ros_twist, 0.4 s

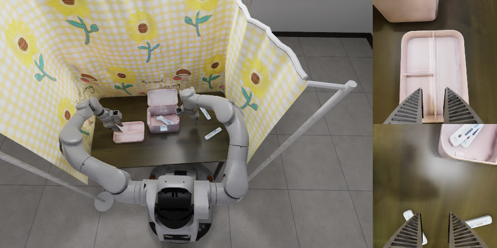R 551 -92 142, 6 -17 -98, 97 24 2, 49. L 508 423 85, 3 -26 -97, -100 -9 0, 40. Camera -155 -40 1425, 47 0 -88, 2 -100 1

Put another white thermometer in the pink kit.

right_twist: {linear: {x: -0.043, y: -0.129, z: -0.051}, angular: {x: -0.32, y: -0.09, z: 0.40}}
right_gripper: {position: 0.050}
left_twist: {linear: {x: 0.000, y: 0.000, z: 0.000}, angular: {x: 0.00, y: 0.00, z: 0.00}}
left_gripper: {position: 0.040}
